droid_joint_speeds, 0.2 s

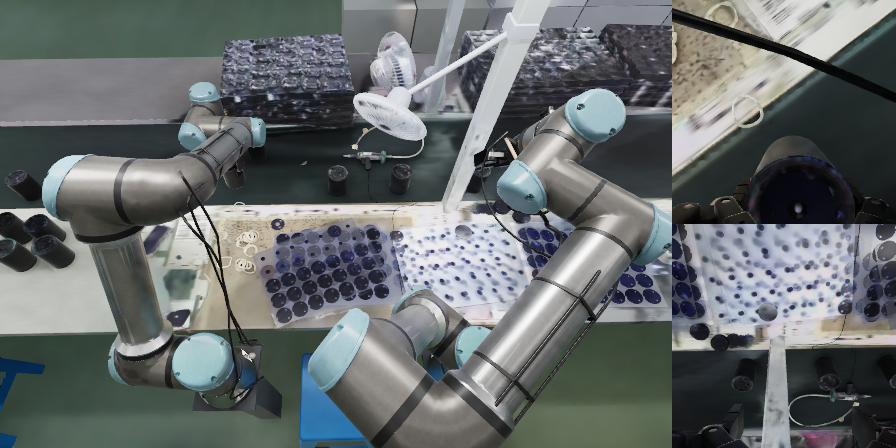R joints 44 -128 111 -94 -70 -41, 368 -366 425, 48 0 -88, 3 100 1, 88. L joints 84 -61 88 -117 -90 31, 662 365 106, 0 0 -100, 60 80 -1, 73. Camera -178 16 1039, 54 -1 -84, -2 -100 0

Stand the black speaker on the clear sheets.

[0.00, 0.00, 0.00, 0.00, 0.00, 0.00, 0.00, -0.31, -0.43, 0.54, -0.11, 0.00, -0.31, 0.63]
